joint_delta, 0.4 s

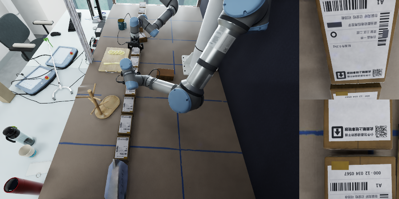R joints 40 -43 70 -79 116 -29, 571 -121 35, 0 0 -100, 100 -1 0, 85. L joints -51 -120 -71 -146 -137 -161, 571 252 81, 0 -48 -88, 100 -1 0, 87. Camera 408 1111 1003, 1 -57 -82, -100 -3 1

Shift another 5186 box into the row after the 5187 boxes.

R505499526470503494503 L500500500500500500501
